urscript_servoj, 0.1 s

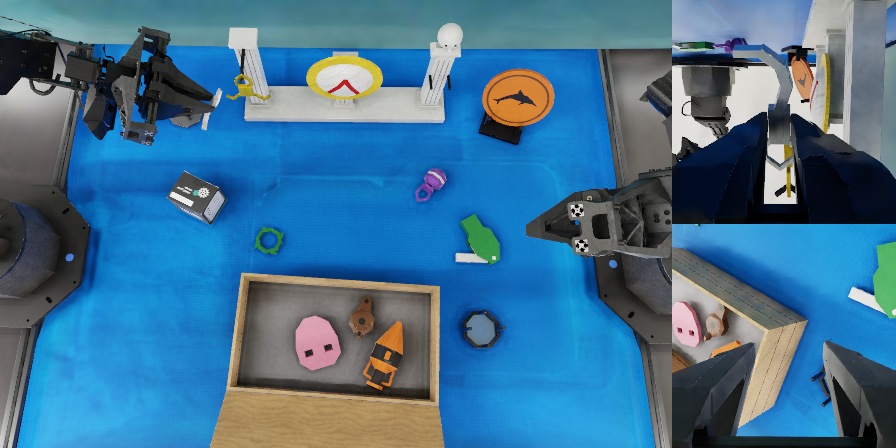R joints 10 -47 52 -17 51 92, 6 -223 205, 14 60 -79, 28 -79 -55, 37. L joints 68 2 56 -91 54 -38, 211 194 97, 0 -87 -48, 100 0 0, 11. Camera -137 -2 687, 28 1 -96, 2 -100 -1
servoj([0.1730, -0.8201, 0.9042, -0.3011, 0.8910, 1.6143]) # right
rq_move(121) # right
servoj([1.1888, 0.0382, 0.9758, -1.5934, 0.9475, -0.6599]) # left
rq_move(215) # left

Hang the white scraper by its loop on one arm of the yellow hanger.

servoj([1.1874, 0.0358, 0.9721, -1.6003, 0.9457, -0.6599]) # left
rq_move(255) # left
